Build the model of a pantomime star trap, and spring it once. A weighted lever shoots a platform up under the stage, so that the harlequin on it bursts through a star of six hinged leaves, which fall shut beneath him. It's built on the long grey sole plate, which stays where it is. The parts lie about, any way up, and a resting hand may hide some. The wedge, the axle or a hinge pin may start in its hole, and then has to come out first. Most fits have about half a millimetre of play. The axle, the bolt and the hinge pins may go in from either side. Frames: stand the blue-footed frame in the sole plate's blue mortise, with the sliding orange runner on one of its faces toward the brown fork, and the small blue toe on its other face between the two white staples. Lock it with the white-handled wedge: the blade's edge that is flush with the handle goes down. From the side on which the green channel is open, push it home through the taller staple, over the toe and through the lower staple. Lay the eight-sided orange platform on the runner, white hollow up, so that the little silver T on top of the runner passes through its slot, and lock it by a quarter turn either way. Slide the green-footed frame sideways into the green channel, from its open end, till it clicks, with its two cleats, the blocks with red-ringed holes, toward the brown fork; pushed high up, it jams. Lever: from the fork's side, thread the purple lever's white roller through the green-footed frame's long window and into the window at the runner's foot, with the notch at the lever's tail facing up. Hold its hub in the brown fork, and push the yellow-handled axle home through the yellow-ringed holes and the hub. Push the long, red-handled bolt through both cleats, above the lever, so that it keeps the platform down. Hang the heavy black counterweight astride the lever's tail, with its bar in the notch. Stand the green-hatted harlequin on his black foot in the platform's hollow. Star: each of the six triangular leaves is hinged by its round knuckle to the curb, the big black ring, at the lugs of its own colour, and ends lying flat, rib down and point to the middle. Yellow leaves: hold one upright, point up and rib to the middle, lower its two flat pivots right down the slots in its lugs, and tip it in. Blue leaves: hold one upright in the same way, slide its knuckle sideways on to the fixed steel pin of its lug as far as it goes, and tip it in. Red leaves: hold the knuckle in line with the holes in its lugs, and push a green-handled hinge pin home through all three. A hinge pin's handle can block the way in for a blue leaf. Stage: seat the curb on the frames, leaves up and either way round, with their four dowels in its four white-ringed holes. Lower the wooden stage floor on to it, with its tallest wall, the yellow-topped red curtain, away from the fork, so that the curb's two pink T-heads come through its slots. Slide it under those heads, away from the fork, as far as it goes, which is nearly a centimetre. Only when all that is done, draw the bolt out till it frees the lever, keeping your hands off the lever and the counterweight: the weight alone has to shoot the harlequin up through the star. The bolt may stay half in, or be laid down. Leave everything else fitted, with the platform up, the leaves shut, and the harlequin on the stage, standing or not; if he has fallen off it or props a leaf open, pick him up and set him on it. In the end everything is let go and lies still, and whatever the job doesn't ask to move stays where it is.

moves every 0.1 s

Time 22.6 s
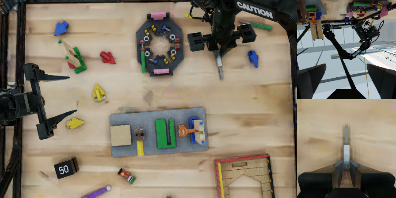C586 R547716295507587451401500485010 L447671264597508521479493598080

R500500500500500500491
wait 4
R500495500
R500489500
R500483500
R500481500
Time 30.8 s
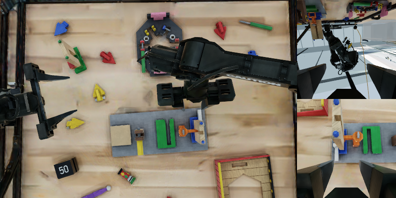C586 R524690254504588452400501494046 L447671264597508521479493598080

R489496490
R489496491
R490495490
R489496491501501500500
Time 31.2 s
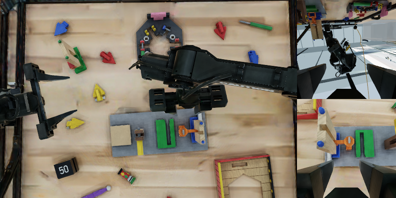C586 R518689250503588453400501495046 L447671264597508521479493598080

R489495490
R491496491
R491498491
R492500489
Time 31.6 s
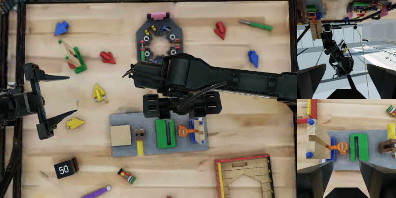C586 R514688246503589454400501495046 L447671264597508521479493598080

R491499488
R491499488500501501500
R491499488
R491500488
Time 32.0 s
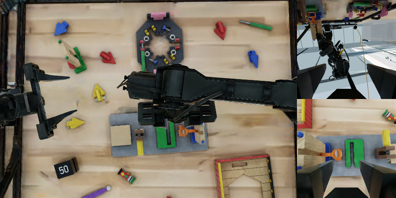C586 R511688242502589454400501496046 L447671264597508521479493598080

R491499488
R492500490500501500500
R493500489
R493500487
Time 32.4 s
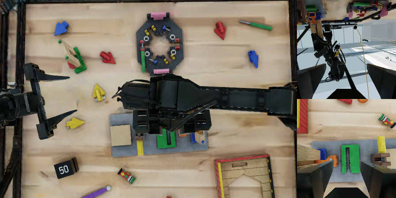C586 R508688237502589454400501497046 L447671264597508521479493598080

R493500486
R493501486
R492501487500501500500
R492501488
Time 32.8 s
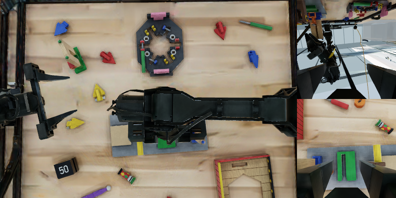C586 R505689232502589455400501497046 L447671264597508521479493598080

R493500487
R494501488
R495501488499501500500
R495502487
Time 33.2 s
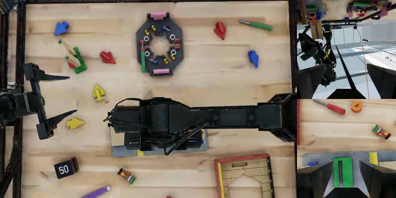C586 R503689227502589455400501498046 L447671264597508521479493598080

R495502486
R495502485
R495502486
R495502486499501501500
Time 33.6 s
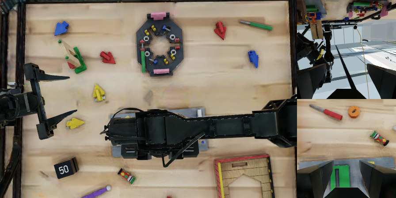C586 R501690221501589454400501499046 L447671264597508521479493598080

R495501486
R495502488
R496501487
R496503487
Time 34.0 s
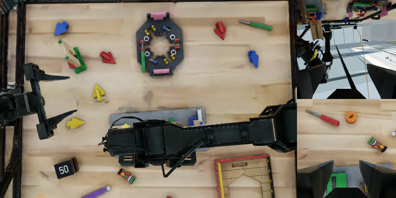C586 R499691215500589454400500500046 L447671264597508521479493598080

R496503486
R497503485
R497503486499501500500
R496503486
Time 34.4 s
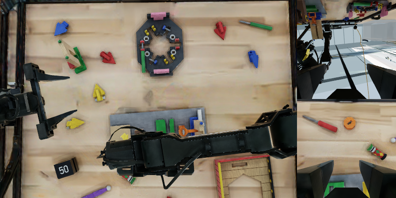C586 R498692210500589453400500500046 L447671264597508521479493598080

R496503486
R497503487
R498503487
R498504487
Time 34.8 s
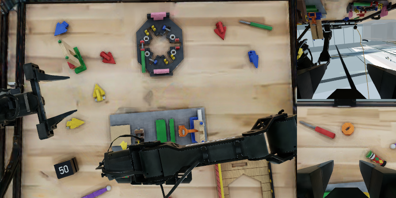C586 R497694204500588453400500500046 L447671264597508521479493598080

R498505487499501500500
R498505486
R498505486
R498505486
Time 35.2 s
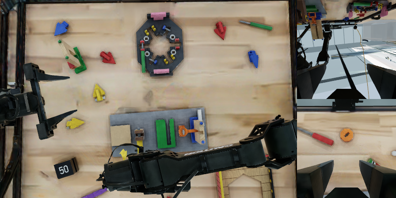C586 R496696199499588452400500501046 L447671264597508521479493598080

R498505486499500500500
R498505488
R499506490
R499508489
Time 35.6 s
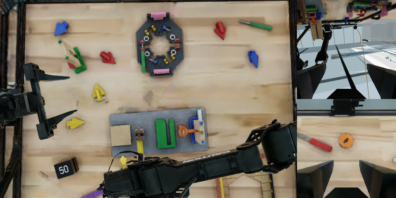C586 R495698194499588452400500501046 L447671264597508521479493598080

R500510489
R499510490
R499509491499500499500
R500508492
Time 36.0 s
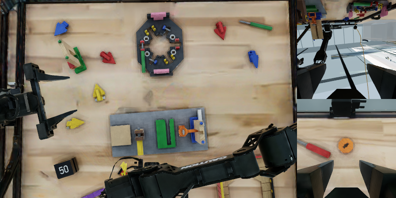C586 R495702190500587452400500501046 L447671264597508521479493598080

R500507492
R499506493
R499505493
R500504496
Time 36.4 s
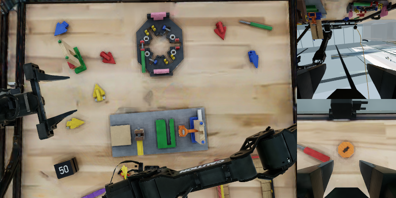C586 R495704187500587451400501501046 L447671264597508521479493598080

R500504497
R500505498
R500505497
R500505498
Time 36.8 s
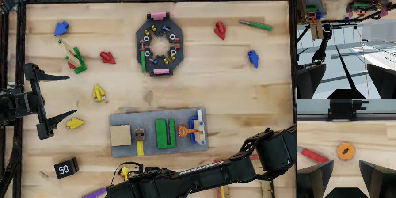C586 R495706186500587451400501501046 L447671264597508521479493598080

R500505498
R500504498
R500504498
R500504498
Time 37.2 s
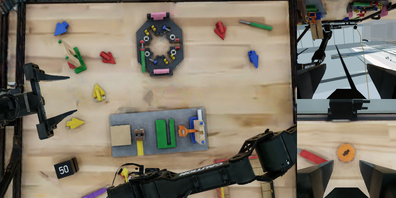C586 R495708185500587451400501501046 L447671264597508521479493598080

R500504498
R500505498
R501505498
R501504497
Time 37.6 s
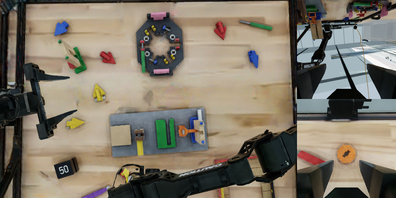C586 R496710184500587451400501501046 L447671264597508521479493598080

R500504498
R500503499
hold
hold
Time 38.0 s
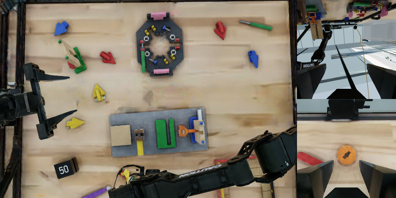C586 R496711184500587451400501501046 L447671264597508521479493598080

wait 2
R500502499
R499503498
R499504497
R500503498
R500503498
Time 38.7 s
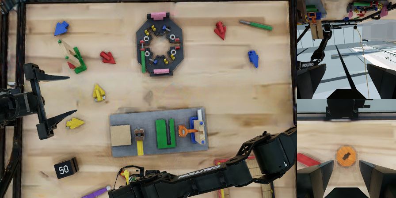C586 R496712183500587451400501501046 L447671264597508521479493598080

R500504498
R500504497
R500504498
R500504498
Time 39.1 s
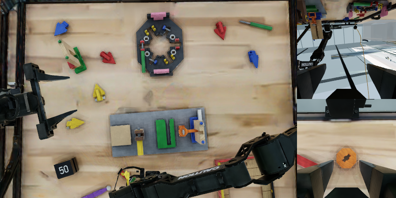C586 R496713182500587451400501501046 L447671264597508521479493598080

R500504498
R500504497
R500504498
R500504498
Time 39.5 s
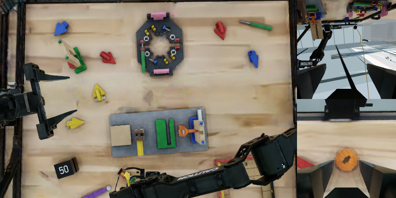C586 R496715181500587451400501501046 L447671264597508521479493598080

R500504498
R500504498
R500504498
R500502498
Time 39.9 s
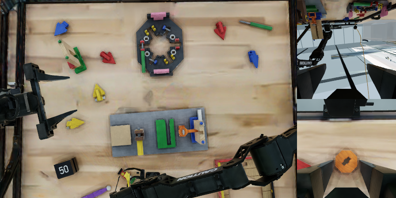C586 R496716181500587451400501501046 L447671264597508521479493598080

hold
R499500500499501501460
R500500500499500500460
R500500501500500500464
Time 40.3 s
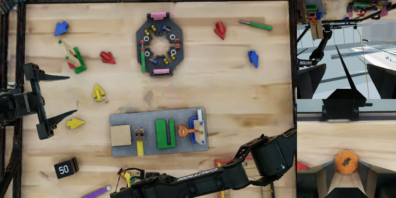C586 R495717180499587451400501502037 L447671264597508521479493598080

R500500500500500500464
R501501500500500500464
hold
hold
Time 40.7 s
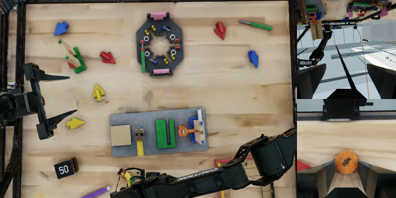C586 R496717180499587451400501502037 L447671264597508521479493598080

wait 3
R500492500 L503495499494501505500
R499483500 L506490498487503510500
R499480501 L507490498488503508500
R499483503501501501490 L505494499491502505500
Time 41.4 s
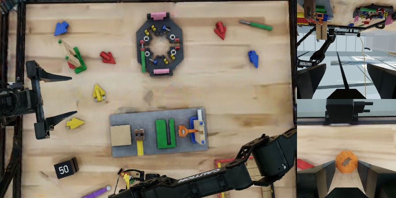C586 R495711180500587451400501502037 L449668263597520516482505598080

R498484503 L504497499494501505500
R498485504501501502490 L504495500494500504500
R497484504 L504496499494501504500
R498488503501500502490 L503497500495501503500
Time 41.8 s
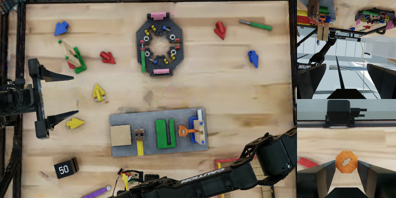C586 R494706181497588452400498503037 L450667263596526514483510598080

R496490506502501503490 L504497500495501503500
R495491509503501505490 L504498500495500504500
R493490511503501506490 L504498500495500504500
R493490511503501506490 L504497500495500504500
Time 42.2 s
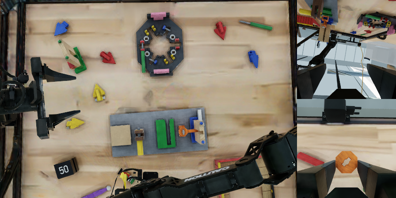C586 R493703184492589455400493503037 L452666263594532512482516597080

R493491511503502506490 L505498500494500503500
R493491511503502506490 L505497500494500503500
R496493506502501504490 L503499500496501503500
R495496508503501503490 L503498500496500503493
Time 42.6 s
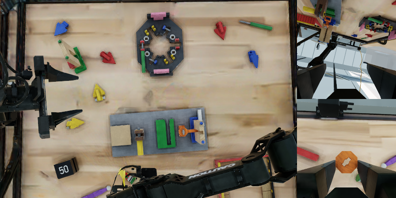C586 R490699188485590459401485505037 L453665263593537509482523596079

R494497511504502504490 L505499500495500503493
R492496514504502506490 L506498501494500504495
R492496515504502506490 L506498502493500504500
R492496513505502506490 L506497500493500504500
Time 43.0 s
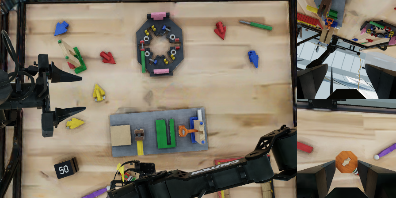C586 R487698194478591465403478506037 L456665263590543505480530593073

R494496510504502505490 L504498500495500503500
R494497510504502504490 L504498501495500503486
R494498513504502504490 L505500502495499503486
R494498514504502505490 L506499501494499503491
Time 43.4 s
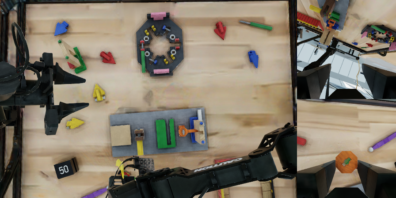C586 R485697198472591471404472507037 L458664264588547503478536591060

R493498515505502505490 L506499501493499504500
R493498514505502505490 L507498502493500504500
R494497512504502504490 L505499501495500503500
R495497512504502504490 L505500501495500503490
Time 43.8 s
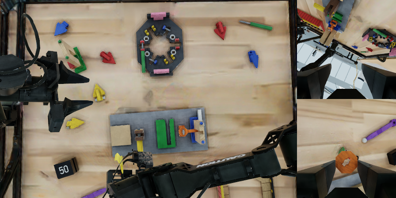C586 R483697203466591476406467507037 L460664264586551499476542588059

R494497513504502505490 L506500502494499503490
R494498515505503505490 L507499503494499503494
R494498516505503505490 L506499502494499504500
R495498515505503504490 L506499502494499504500
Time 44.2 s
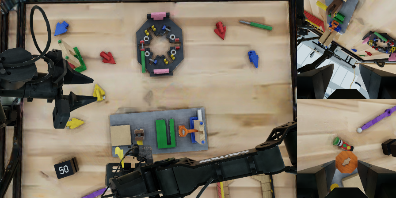C586 R481696210459590485409460508037 L462663265583556496472548583050

R495498513504502504490 L505499502494499503500
R495497513504502504490 L506500502494500503500
R496498515505503504490 L506500503494499503500
R495496516505503504490 L506500502494499503500
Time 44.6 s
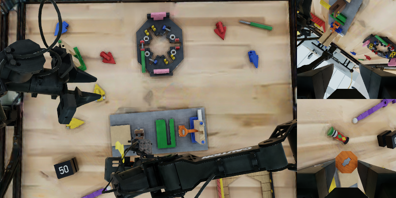C586 R479696215454588492411455508037 L465663266581559492469553579050

R496497515505503504490 L506500503494499503500
R496498515505503504490 L506500503494499503500
R496497514505503504490 L506500503494499503500
R497497514505503503490 L506501502494499503500
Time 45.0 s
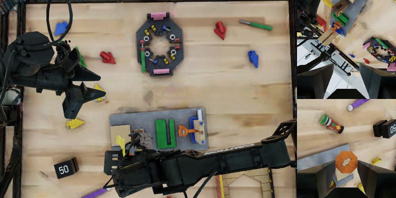C586 R477695221450586499414450508037 L467663267578561489465558574050

R498496515505503503490 L506501503494499503500
R498497516505503504490 L506501503494498503500
R497497516505503504490 L506501503494498503500
R497497515505503504490 L507501503494499504500
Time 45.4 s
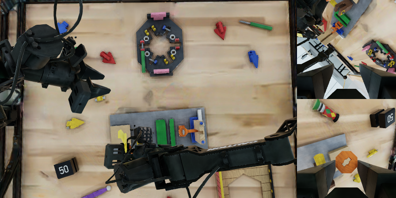C586 R476694227446584507417445508037 L470664269576563485461563568050

R498497514505503503490 L506501503494499503500
R499497514505503503490 L506501503494499503500
R499496515505504503490 L506502504494499503500
R499496516505504503490 L506501504494499503500
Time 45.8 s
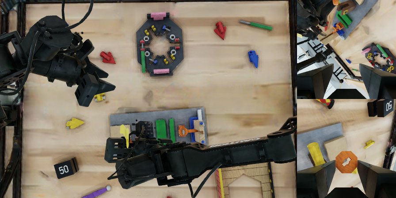C586 R476693232443581516419441507037 L472664270573565481457566562050

R500496516505504503490 L506502504494498503500
R500496516505503504490 L506501504494498503500
R499496514505503503490 L506502503494498503500
R500497514505503503490 L505502503494499503500
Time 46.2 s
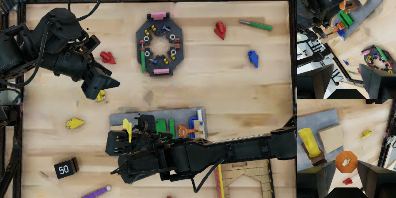C586 R476692238440577523422438507037 L474664272572566478453569555050

R501496515505504503490 L506502504494499503500
R502496516505504503490 L506503505494498503500
R502495516505504503490 L506502505494498503500
R501495516505504503490 L506503505494498503500
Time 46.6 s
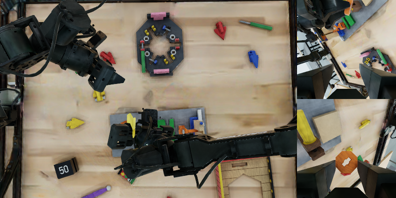C586 R477690244439572532425434506037 L477666273569567474449571548050

R501496514504504503490 L505502504495498503500
R502496515504504502490 L505502504495498503500
R503495515505504502490 L505503505494498503500
R504495515505504502490 L506503505493499503500
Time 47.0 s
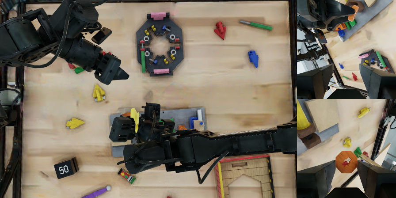C586 R478689250439568540427432505037 L479667275567568470445573541050

R504495515505504503490 L506503505494498503500
R503495515505504503490 L506503505494498503500
R503496515505504502490 L505503504494498503500
R504496514505504502490 L505503504494498502500
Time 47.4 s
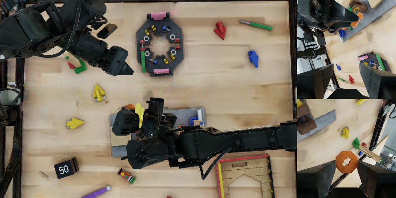C586 R479687256439563547430429504037 L481668277565568467440573533050

R505496514505504502490 L505504505494498502500
R506495515505505502490 L505504506494498503500
R506495514505504502490 L505503505494498503500
R506496515505504502490 L505503505494498503500
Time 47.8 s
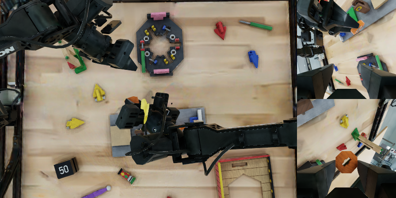C586 R481686261440558555432427503037 L483669279564567463437573525050

R505496514505504502490 L505504505494498503500
R506496513504505502490 L505504505494498503500
R507497513504505502490 L506504505494498503500
R508498514505505501490 L505505505494498503500
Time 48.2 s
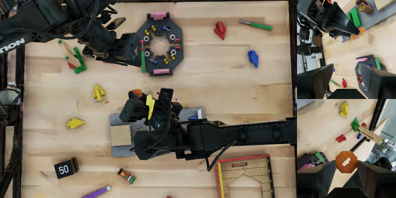C586 R484685266442554561433426502037 L485670281562567460434573518050

R508498514505505501490 L505505505494498503500
R508497514505505501490 L505505506494497502500
R507497512505504501490 L505505505494498502500
R507498513505504501490 L505506504494498503500
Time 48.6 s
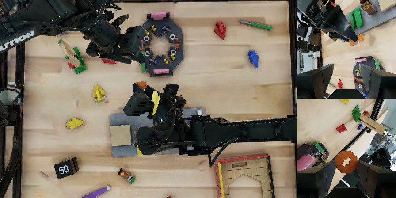C586 R487684271446549568434425501037 L487672283562565456431572509050

R508499512504505501490 L506506504495498503500
R509499511504505501490 L506507503495498503500
R508499511504504500490 L506506503495498502500
R507500510504503500490 L505505503495498502500
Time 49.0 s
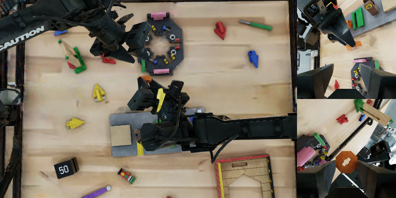C586 R490684276449544574435424500037 L489675284560565454428570503050

R506499509503504500490 L504505503495498502500
R506499508503504500490 L504504502496499502500
R504499506502503501490 L503504502497499502500
R505501506502502500490 L504504501
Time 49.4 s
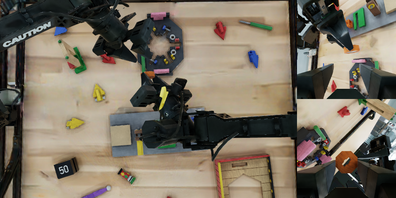C586 R493684279453541578435424500037 L491677286560564451426568498050

R504501505502502500490 L504505499499499500500
R504501505 L504505498
R504500504502502500490 L503504498
R504501504 L503503498499500501500
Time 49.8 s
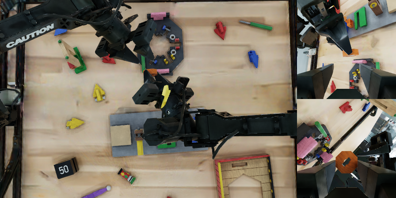C586 R494684281455539580434425500037 L492678285560563451426567497050

R503501504502502500490 L503504498
R503501504 L504504498
R503500504502502500490 L503504498
R504501504 L503504499499499500500
